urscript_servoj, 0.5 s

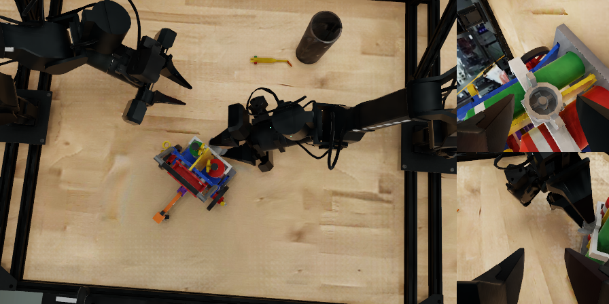R joints 19 82 34 13 30 18, -39 -84 129, 24 83 -50, 96 -27 2, 31. L joints 5 111 39 49 -9 111, 56 -3 71, 21 -89 -39, 34 45 -83, 47. Camera 148 21 756, -12 -1 -99, -7 100 0
servoj([0.3378, 1.4274, 0.5876, 0.2300, 0.5163, 0.3203]) # right
rq_move(154) # right
servoj([0.0791, 1.9357, 0.6750, 0.8608, -0.1629, 1.9424]) # left
rq_move(104) # left

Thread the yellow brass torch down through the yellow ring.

servoj([0.3624, 1.7075, 0.9261, -0.0034, 0.3850, 0.3304]) # right
servoj([0.0836, 1.8824, 0.6256, 0.8597, -0.1542, 1.9448]) # left
rq_move(103) # left
